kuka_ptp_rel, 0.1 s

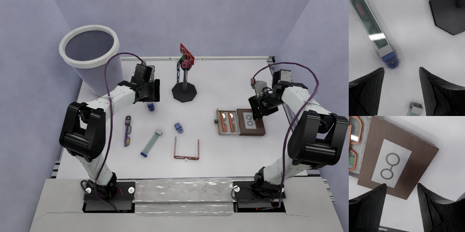R joints -12 95 66 -45 -12 -34, 321 -356 83, 30 13 -95, 41 -91 0, 49. L joints -21 103 71 -19 -2 -16, 413 144 99, 60 -19 -78, -13 -98 14, 54. Camera -112 42 851, 49 0 -87, -1 -100 0

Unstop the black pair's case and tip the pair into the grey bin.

R: GRIP(49.6)
L: PTP_REL {A1 0.35, A2 2.14, A3 2.78, A4 -1.17, A5 -0.84, A6 -1.01}
